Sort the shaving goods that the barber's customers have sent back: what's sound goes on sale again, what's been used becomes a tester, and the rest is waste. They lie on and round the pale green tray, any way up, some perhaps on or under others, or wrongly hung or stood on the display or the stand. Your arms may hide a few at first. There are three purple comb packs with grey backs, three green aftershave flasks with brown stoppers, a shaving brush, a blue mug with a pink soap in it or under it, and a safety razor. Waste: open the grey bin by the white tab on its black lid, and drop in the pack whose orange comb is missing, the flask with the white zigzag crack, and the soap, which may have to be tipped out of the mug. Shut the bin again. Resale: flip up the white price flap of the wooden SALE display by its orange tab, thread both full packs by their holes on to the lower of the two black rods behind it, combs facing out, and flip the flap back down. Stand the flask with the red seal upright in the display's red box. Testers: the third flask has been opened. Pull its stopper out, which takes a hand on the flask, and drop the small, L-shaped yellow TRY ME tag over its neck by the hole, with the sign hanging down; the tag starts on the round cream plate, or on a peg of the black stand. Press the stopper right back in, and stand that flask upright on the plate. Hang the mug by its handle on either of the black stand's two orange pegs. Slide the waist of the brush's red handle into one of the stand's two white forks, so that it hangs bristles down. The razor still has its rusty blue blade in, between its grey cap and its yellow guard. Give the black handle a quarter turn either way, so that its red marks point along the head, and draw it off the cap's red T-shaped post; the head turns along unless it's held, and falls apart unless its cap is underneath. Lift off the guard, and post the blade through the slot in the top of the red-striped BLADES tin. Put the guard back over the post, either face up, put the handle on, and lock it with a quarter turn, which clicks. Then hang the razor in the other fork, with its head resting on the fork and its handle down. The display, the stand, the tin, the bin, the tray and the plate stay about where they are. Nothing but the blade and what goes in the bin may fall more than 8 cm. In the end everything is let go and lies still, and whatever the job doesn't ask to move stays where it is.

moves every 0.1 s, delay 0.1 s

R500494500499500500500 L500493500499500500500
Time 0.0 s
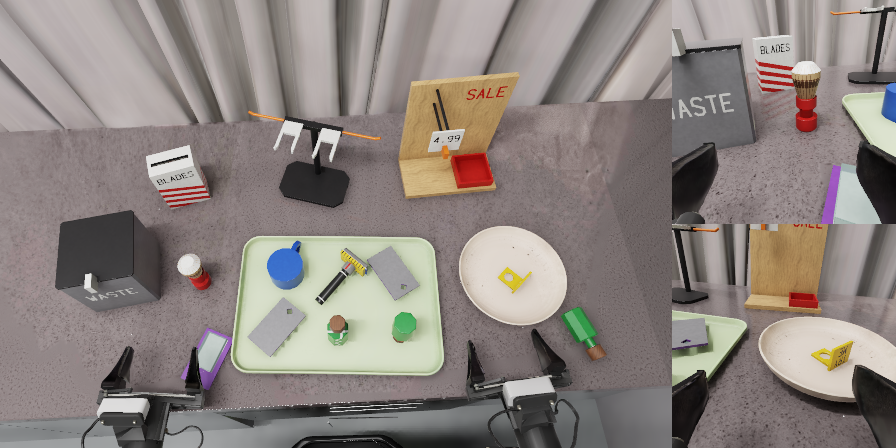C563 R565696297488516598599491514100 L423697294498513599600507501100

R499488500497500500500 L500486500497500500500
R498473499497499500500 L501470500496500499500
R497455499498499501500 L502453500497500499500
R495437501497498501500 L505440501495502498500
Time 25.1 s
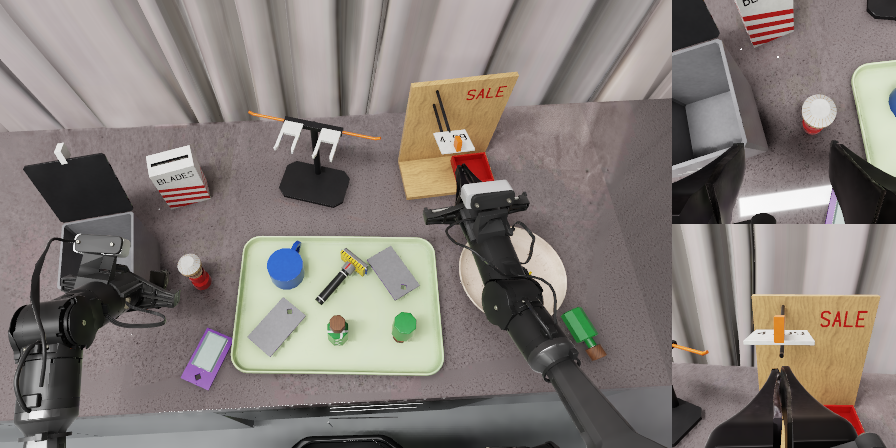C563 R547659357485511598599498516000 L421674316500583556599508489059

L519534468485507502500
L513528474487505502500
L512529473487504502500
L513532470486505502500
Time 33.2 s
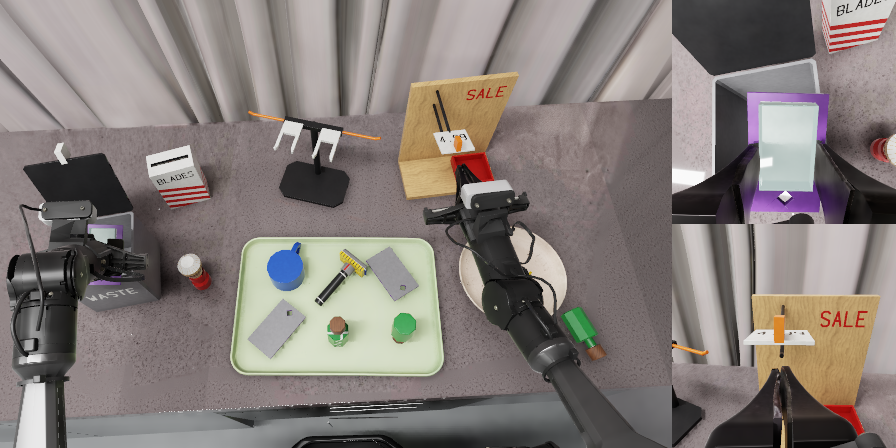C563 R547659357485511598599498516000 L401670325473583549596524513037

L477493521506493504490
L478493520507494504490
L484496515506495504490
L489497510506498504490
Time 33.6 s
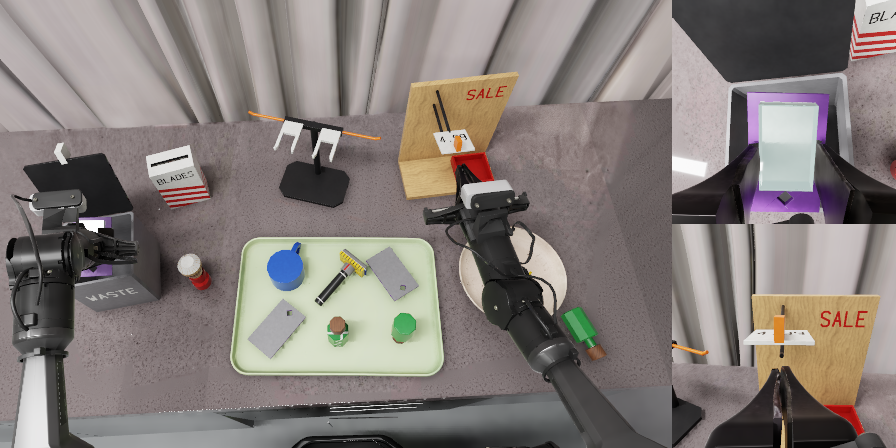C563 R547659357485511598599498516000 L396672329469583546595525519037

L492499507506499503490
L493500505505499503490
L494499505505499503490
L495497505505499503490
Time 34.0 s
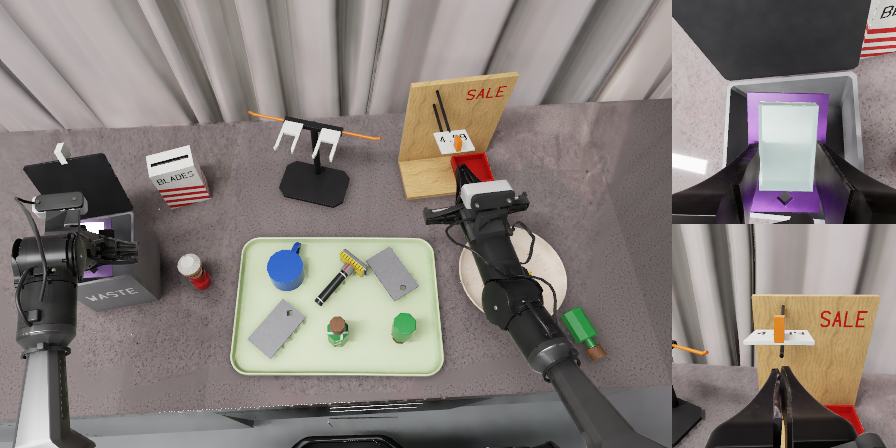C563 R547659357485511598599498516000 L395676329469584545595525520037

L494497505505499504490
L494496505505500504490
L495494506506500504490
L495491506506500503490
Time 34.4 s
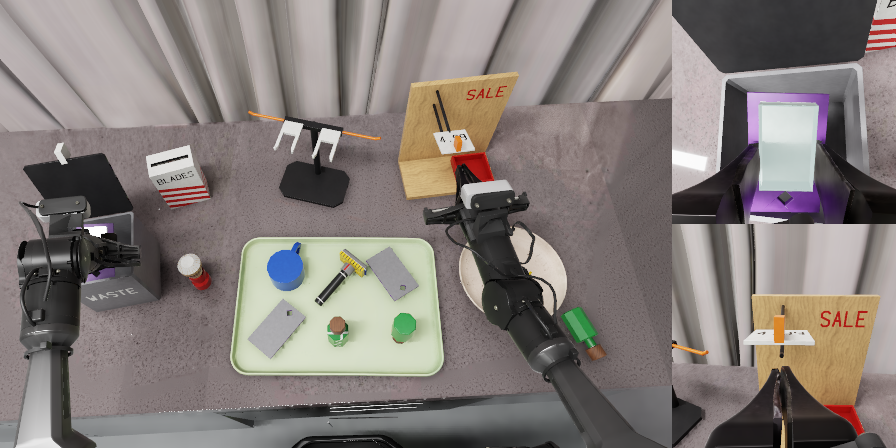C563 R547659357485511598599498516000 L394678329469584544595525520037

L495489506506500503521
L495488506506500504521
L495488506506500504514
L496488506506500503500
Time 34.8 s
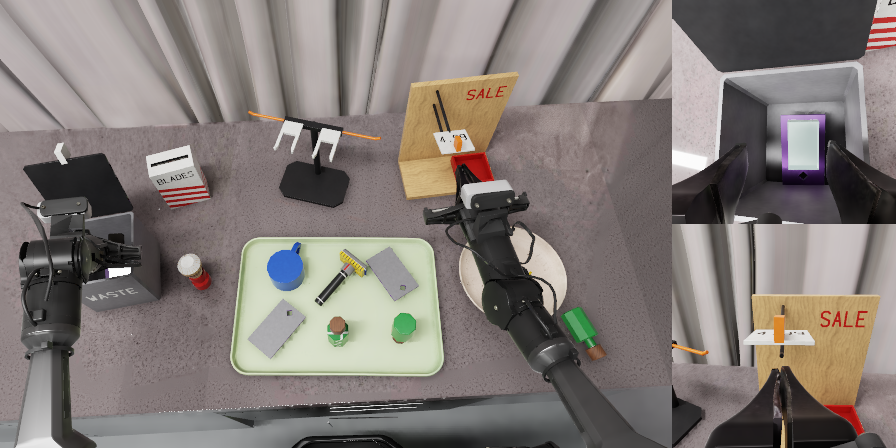C563 R547659357485511598599498516000 L394679329468584544595525520056

L496489504505500503500
L498491502504500502500
L499493501503500501500
L499496500
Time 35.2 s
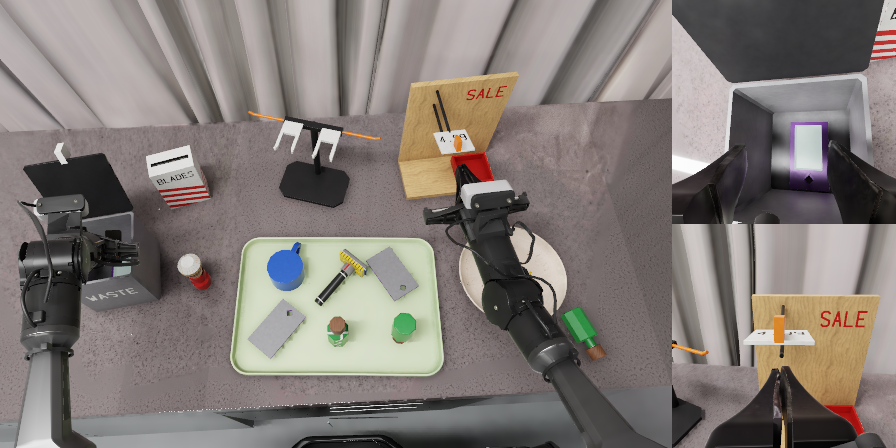C563 R547659357485511598599498516000 L393677330466581547594527521057

L500498500
hold
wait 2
L505491493
L509482485499500500500
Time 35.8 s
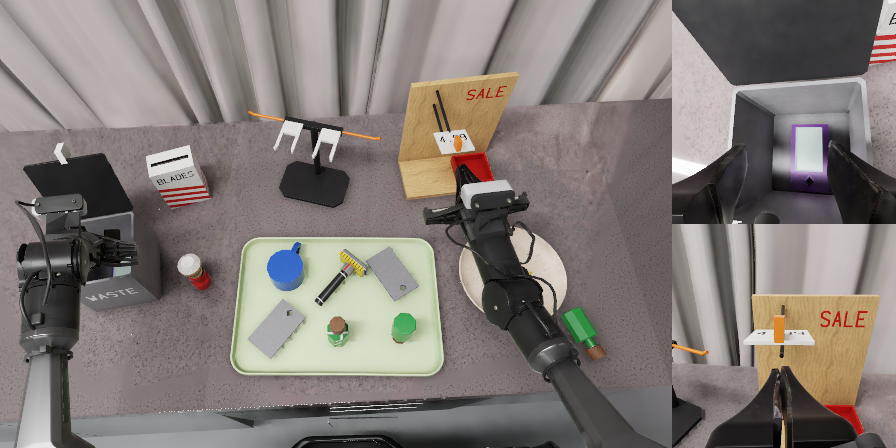C563 R547659357485511598599498516000 L393676330466581548594527521057

L516476479500501499500
L523475477501503498500
L531487477501506497500
L537498478500509497500
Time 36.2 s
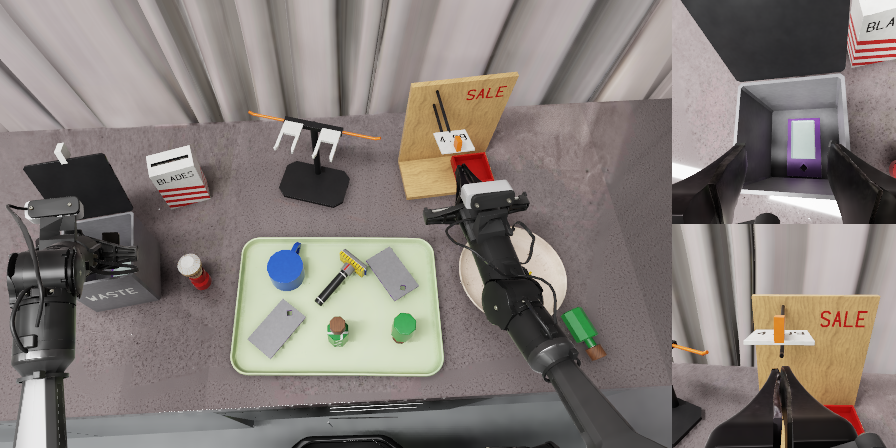C563 R547659357485511598599498516000 L398667325467579552594526520057

L542507479499511496500
L530511485497508496500
L530514487497508496500
L535516487497509496500
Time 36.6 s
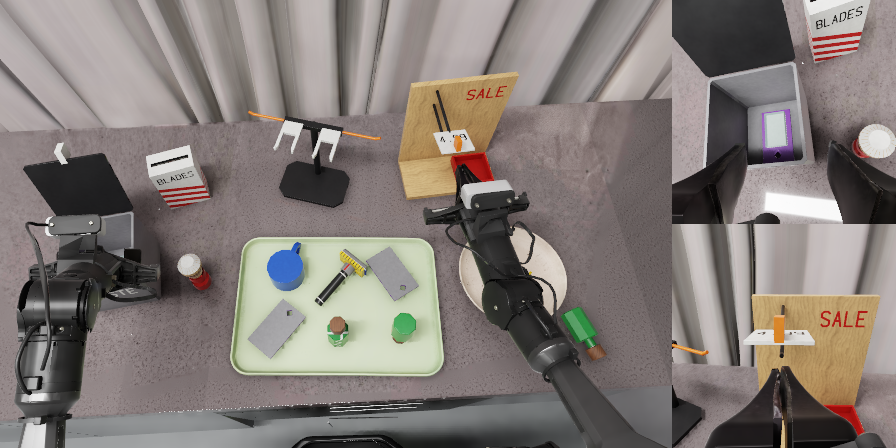C563 R547659357485511598599498516000 L410666319476578558597523510057

L542518484497512495500
L533515488497509496500
L533515489498510496500
L537516489498511496500
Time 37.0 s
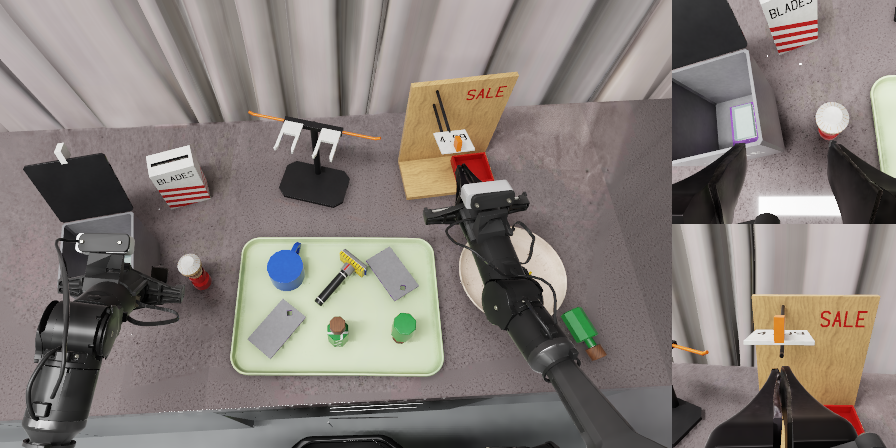C563 R547659357485511598599498516000 L422669315486579560598519499057

L542518488498513495500
L534516492498510496500
L534516492498510496500
L538517490498511496500
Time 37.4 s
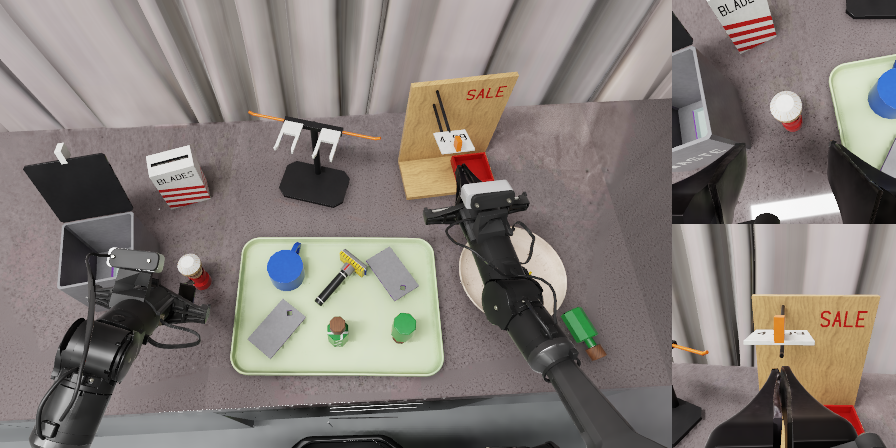C563 R547659357485511598599498516000 L432672312496579561598515488057

L543518488498513495500
L534516491498511497500
L532515492499510497500
L533515491499511498500
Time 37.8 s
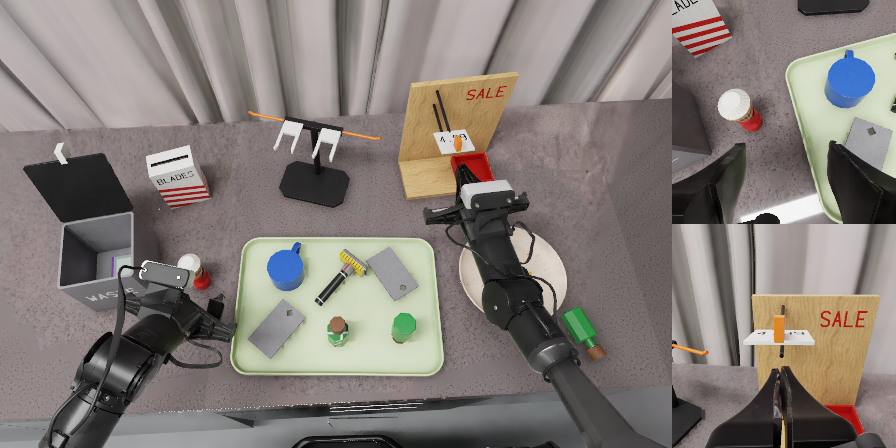C563 R547659357485511598599498516000 L444676308508579561596510475057

L536516490498511497500
L537516490498512497500
L537517490499512498500
L538517490499512498500
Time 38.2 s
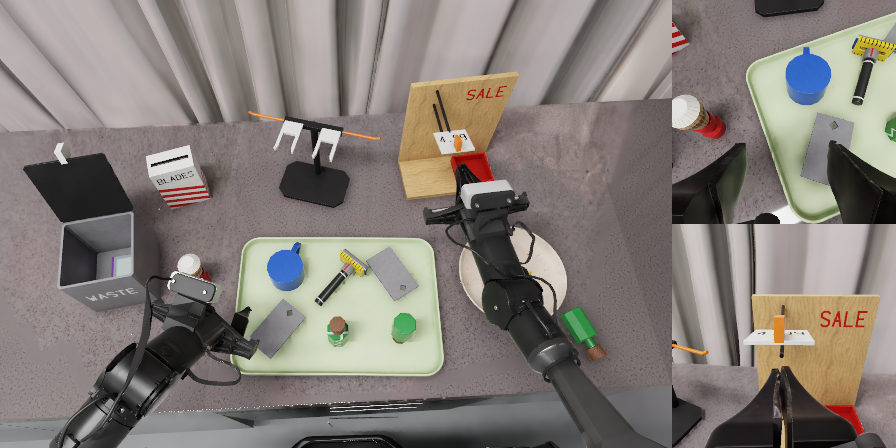C563 R547659357485511598599498516000 L455679304519578560593506463057

L539518490499512498500
L539518491498512498500
L540520492498511499500
L540521492498511499500
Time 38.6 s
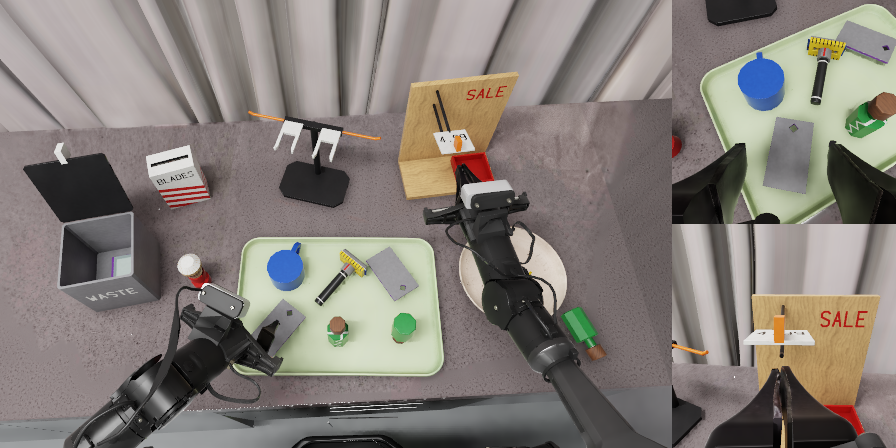C563 R547659357485511598599498516000 L466681301531576558587502451057

L541521492498511499500
L539521492499511499500
L528517495499508500500
L525518496499507502500
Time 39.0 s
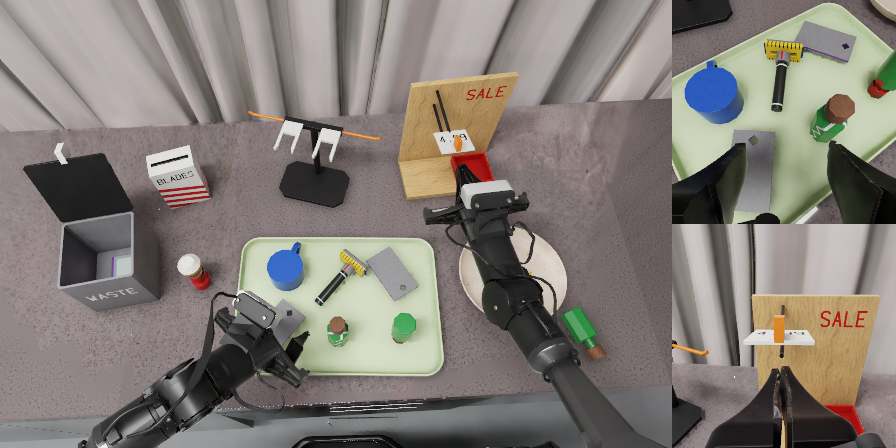C563 R547659357485511598599498516000 L479685298540574554581499441057

L523518497498506502500
L523519497498506503500
L520518498498505502500
L518516498498504502500
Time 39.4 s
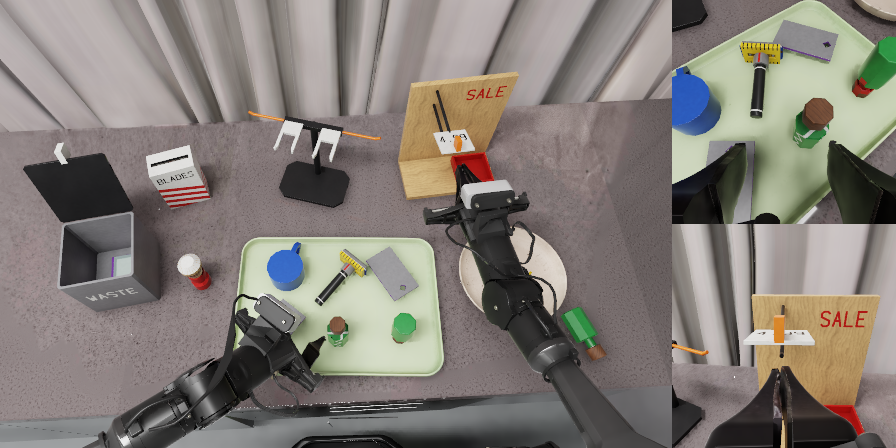C563 R547659357485511598599498516000 L484688298543574551578499437057

L515514498498503502500
L514514497498503502500
L513512498499503502500
L513511498499503502500
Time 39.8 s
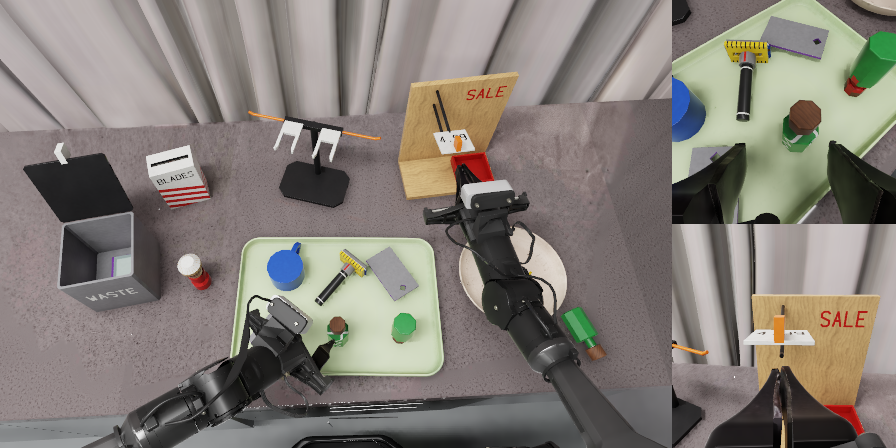C563 R547659357485511598599498516000 L488691298544575549576499435057

L513511498499503502500
L510510499499503501500
L508508500
L506506500
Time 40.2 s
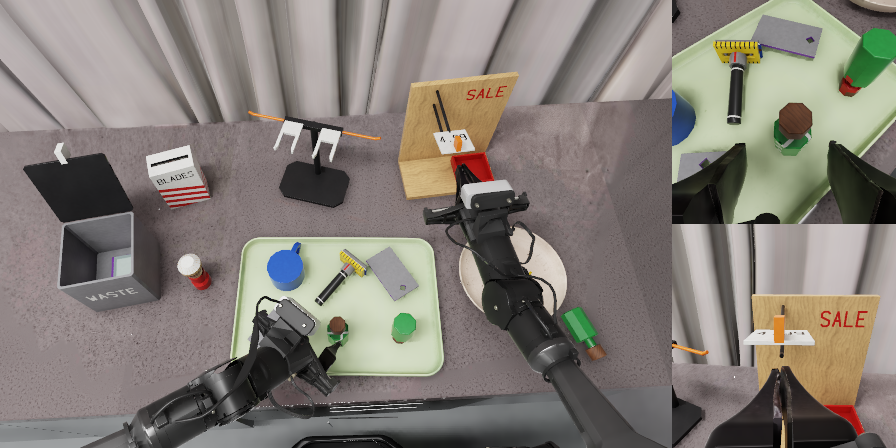C563 R547659357485511598599498516000 L490692297545575549575499433057

L504508499
L503508499
L503508499
L503507499
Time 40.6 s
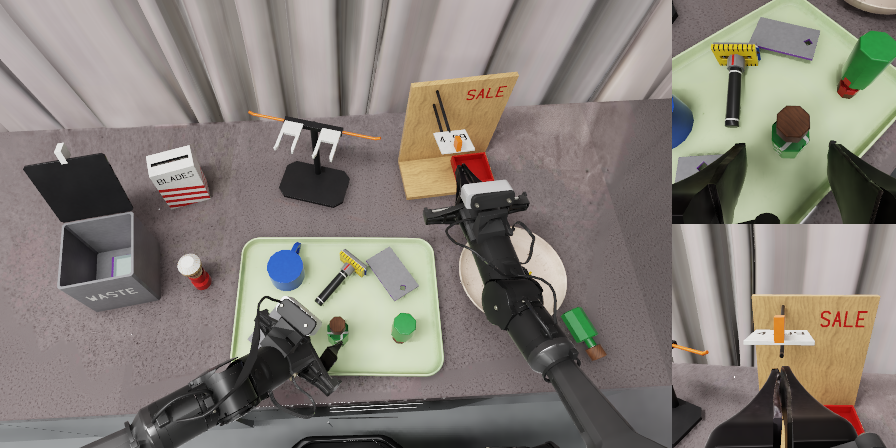C563 R547659357485511598599498516000 L491692297545575548574499433057

L502504499
L501502499
hold
hold
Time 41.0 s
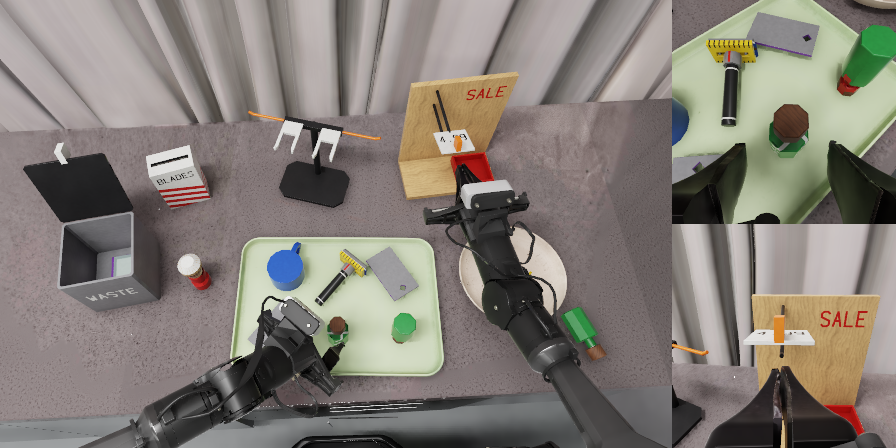C563 R547659357485511598599498516000 L491693297545576548574499433057

hold
L506507504
L510512508501499499500
L510512509
L508511509
L506509508
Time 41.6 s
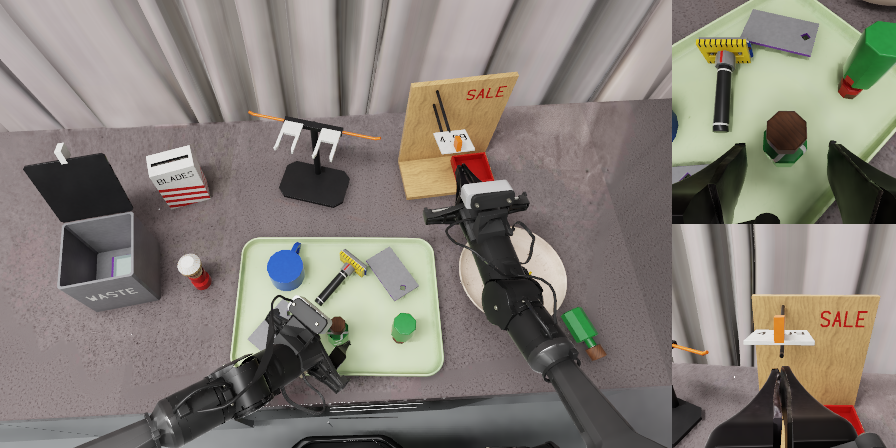C563 R547659357485511598599498516000 L494697299545576548574499432057

L505509507
L503508506
L501504505
L500503505500499500500
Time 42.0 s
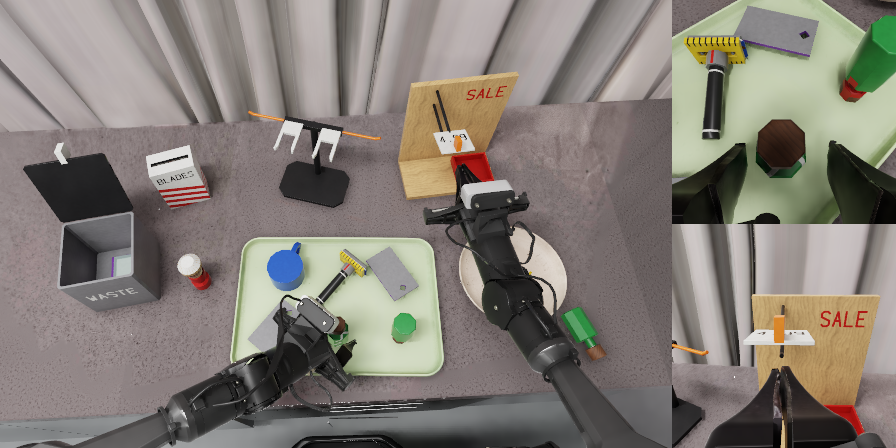C563 R547659357485511598599498516000 L496701300545576548573499432057

L500504506
L500505506
L501505506500499501500
L500503504
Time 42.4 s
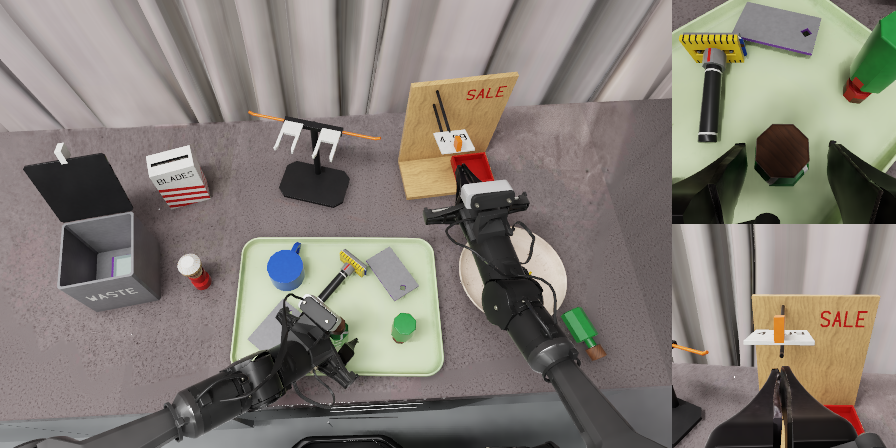C563 R547659357485511598599498516000 L497703301545576547574499432057

L499500503
L498496503
L498495504
L498495504
L498495503
L499496503501499499467
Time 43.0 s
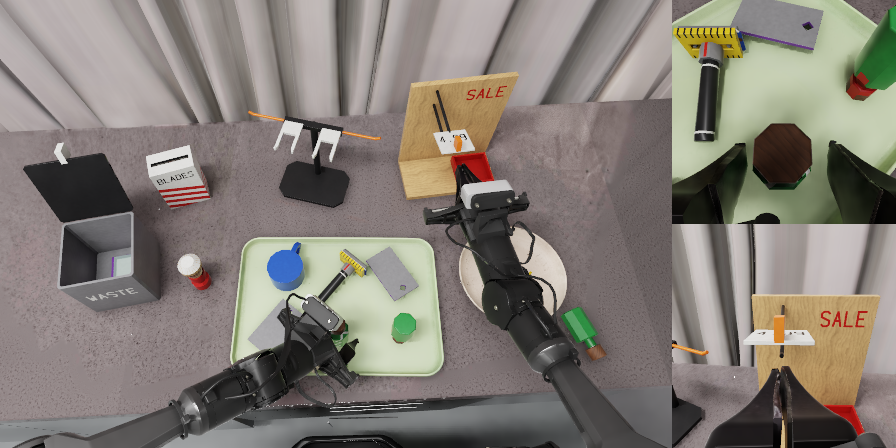C563 R547659357485511598599498516000 L497704302544577547574499432057

L499496502501499499467
L499496501501499499480
L500497501500500499490
L500497500500500499490
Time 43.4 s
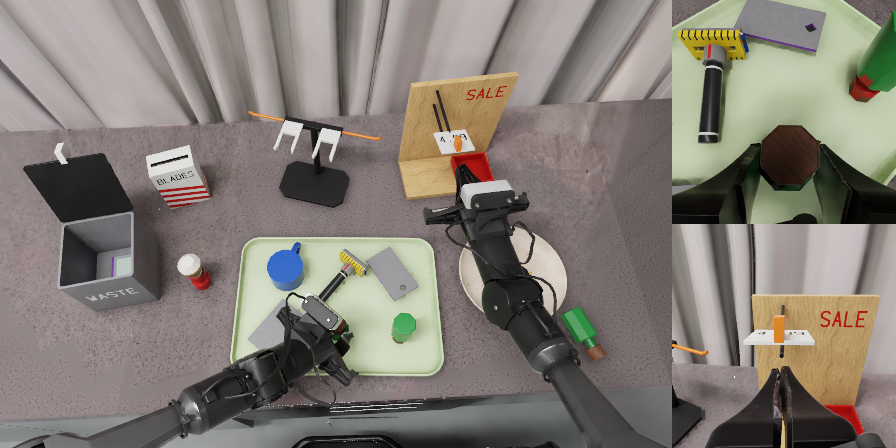C563 R547659357485511598599498516000 L497704302543577547574500433035

L500497500500500499490
L500497499
L500498499
hold
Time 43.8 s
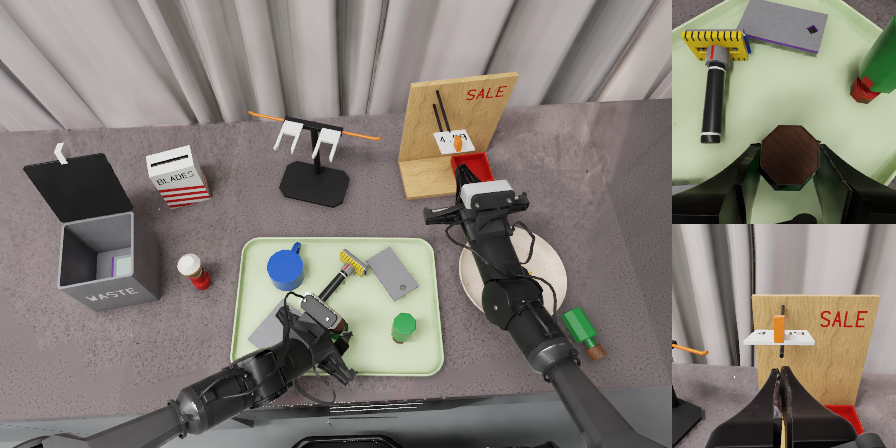C563 R547659357485511598599498516000 L497703302544576548574499433035

hold
hold
L497491498499501503490
L494481496499501505490
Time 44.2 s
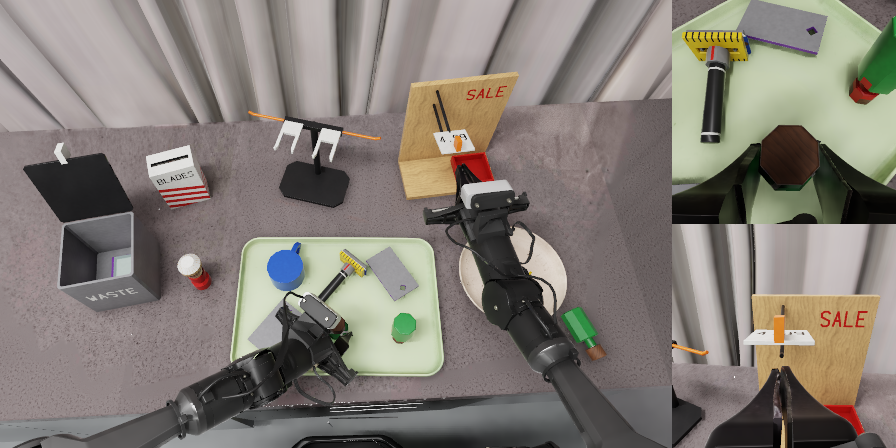C563 R547659357485511598599498516000 L497703302544576548574499433035

L484471501499500507490
L474466506500498507490
L466471509501497507490
L462476511501496507490
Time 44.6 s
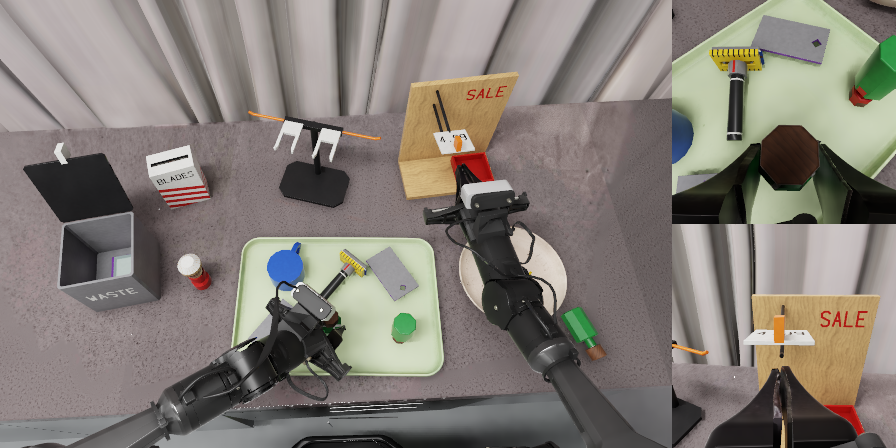C563 R547659357485511598599498516000 L492693303540578548575503433035

L461481512501495506490
L471488509500496505490
L471490509500496505490
L468489510500496505490
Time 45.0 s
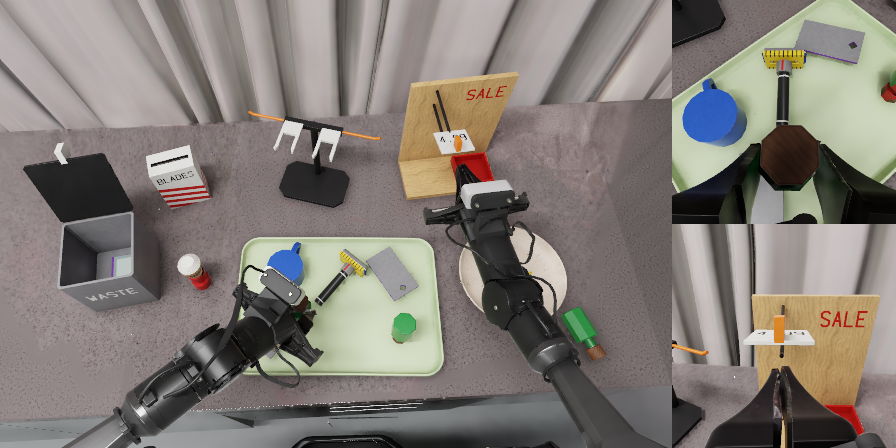C563 R547659357485511598599498516000 L480685307533579551578508438035

L462487512501495506490
L470491509501496505490
L470492509500496505490
L468492511500495505490
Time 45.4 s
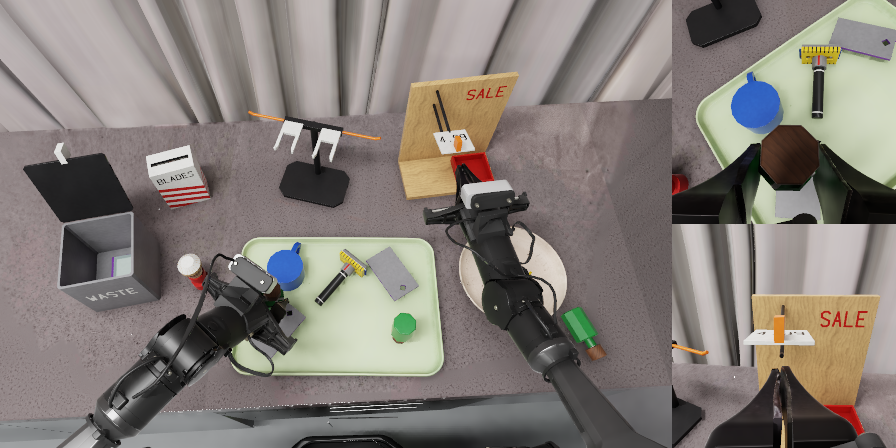C563 R547659357485511598599498516000 L469680310527579554580512442035

L463489513500494506490
L471492510500496505490
L470493510500495505490
L468493511500495505490
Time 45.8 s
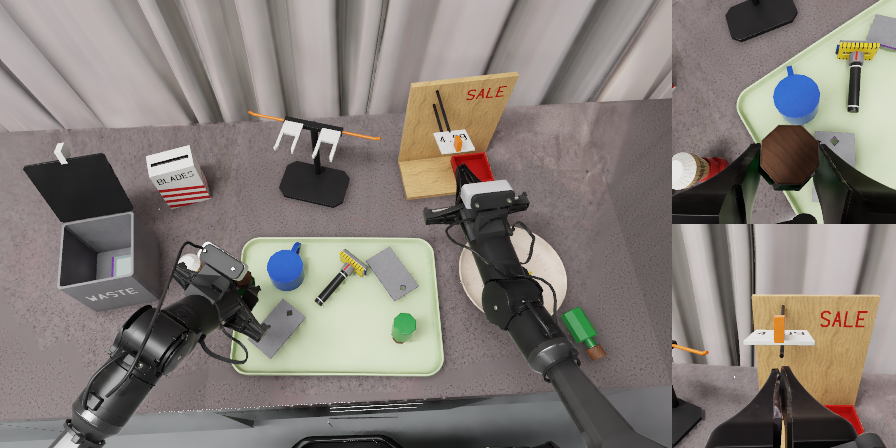C563 R547659357485511598599498516000 L458676313520579557583517447035

L463491512500494505490
L471493510500495504490
L471493510500495504490
L468493511500494504490
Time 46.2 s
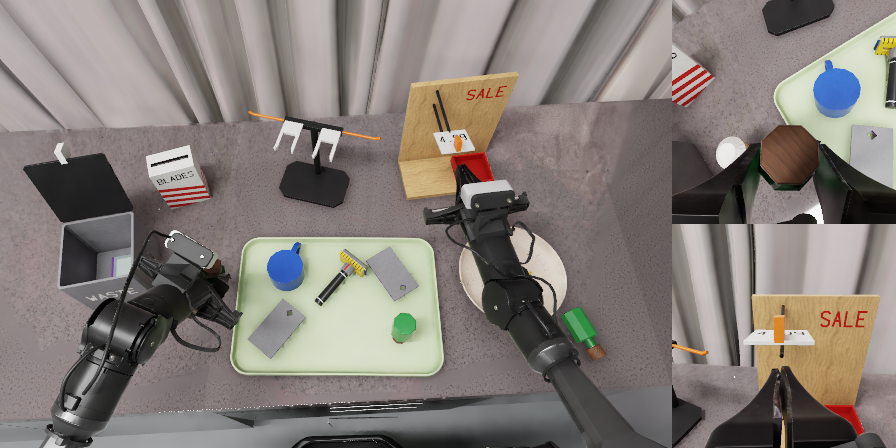C563 R547659357485511598599498516000 L447672317513579560585522453035

L463491513500494505490
L471494510500496504490
L474496510500496503490
L473498511499495503490
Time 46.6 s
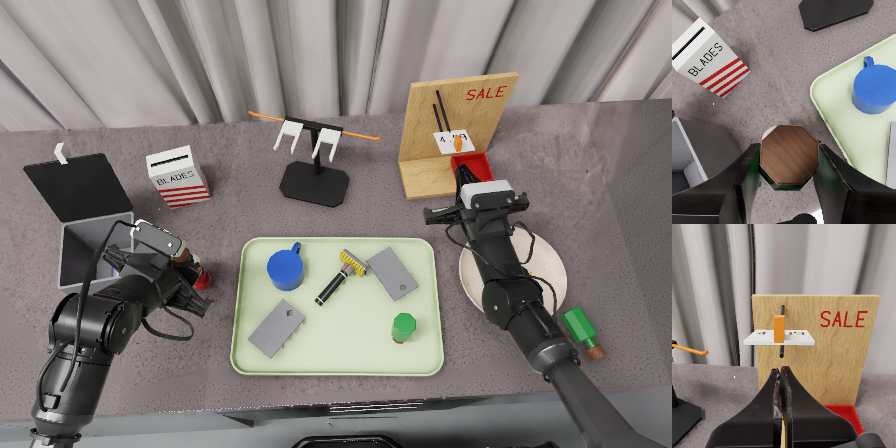C563 R547659357485511598599498516000 L435668319505577563587528459035

L470496513499494503490
L468496514499494504490
L465499516499494504490
L463501518499493504490
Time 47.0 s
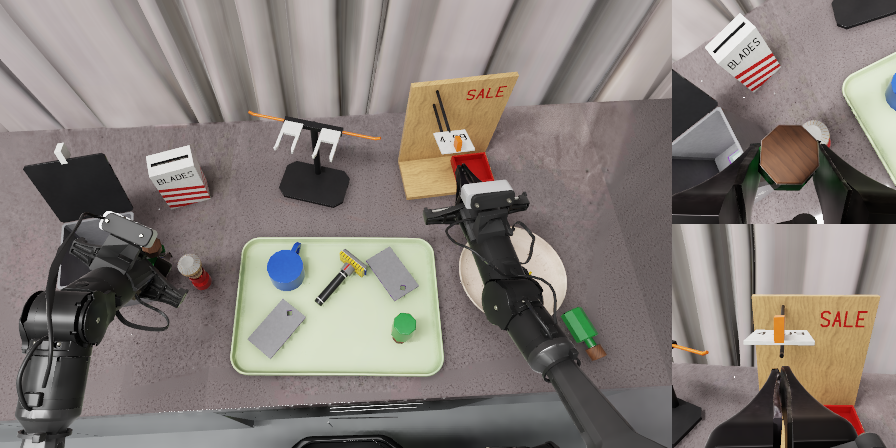C563 R547659357485511598599498516000 L424663322497576565588533466035

L461501519499493503490
L472503516499495502490
L471506516499495502490
L467508518499494502490
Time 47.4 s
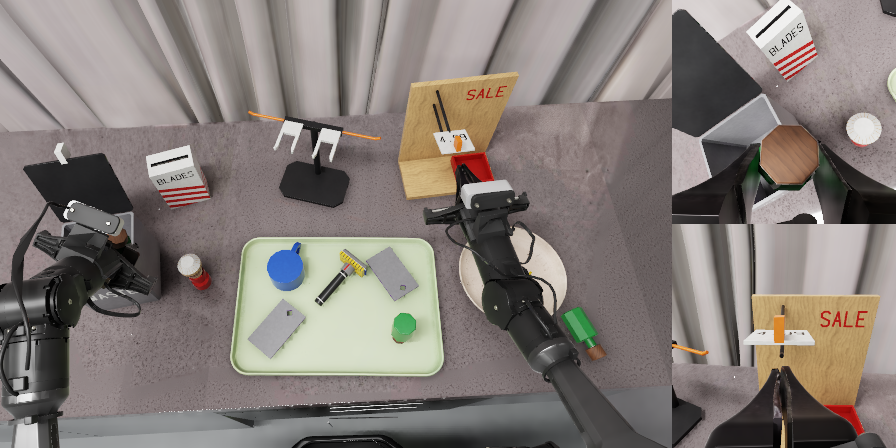C563 R547659357485511598599498516000 L412662324488575565589537473035

L462509521500493502490
L462511522500493502490
L466512521501494502490
L472511519501495501490
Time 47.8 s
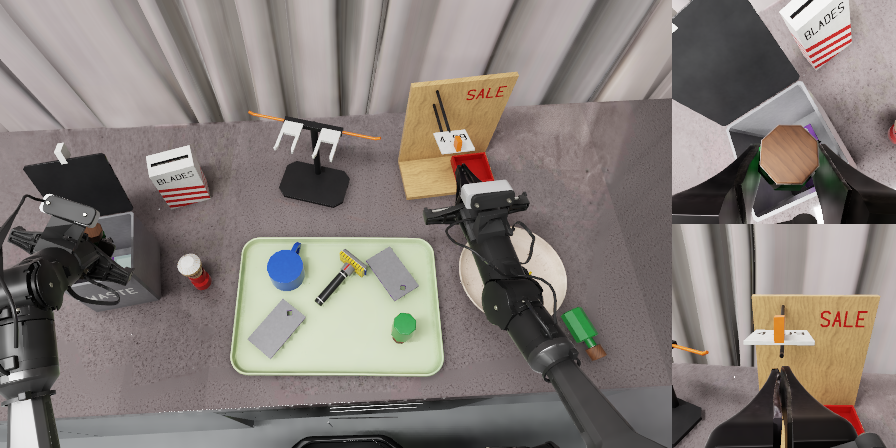C563 R547659357485511598599498516000 L400664328481576562589540479035

L480509516501496501490
L489513512
L494515509
L496517506499499498490
